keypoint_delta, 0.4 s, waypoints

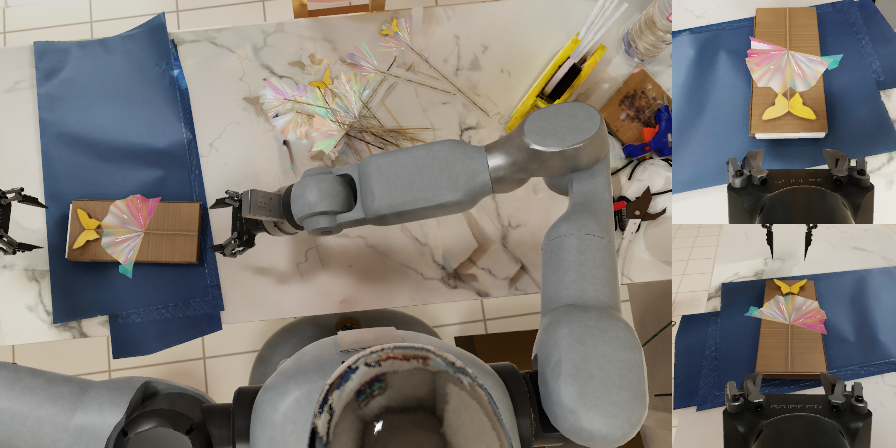R -226 1180 203, -70 71 0, 1 1 100, 70. L -538 1201 208, 42 91 -2, -3 -1 -100, 73. Camera 1271, 0 98 18, 100 0 0

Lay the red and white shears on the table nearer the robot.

R509464499500500506500499497 L497477499501500507498499498
